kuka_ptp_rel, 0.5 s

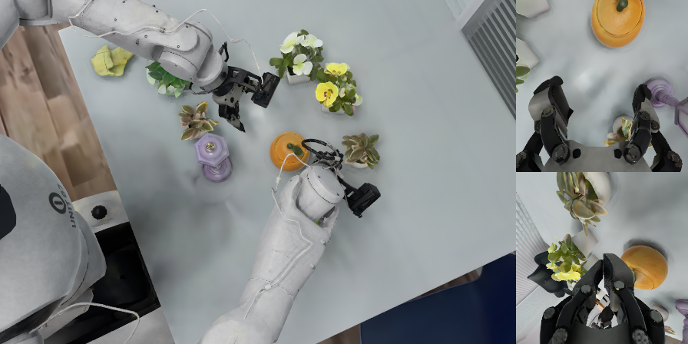R joints -6 -74 -10 -54 108 32 -14, 622 -28 116, 48 37 -80, -78 -25 -58, 0. L joints 26 -43 -15 -92 25 -4 -47, 499 153 121, 38 -38 -84, -73 -68 -2, 86. Camera 348 -233 1191, 10 22 -97, 91 -41 0

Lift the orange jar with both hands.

L: PTP_REL {A1 -1.87, A2 -10.56, A3 -0.20, A4 9.84, A5 0.96, A6 -1.95, A7 -4.85}
L: GRIP(85.5)
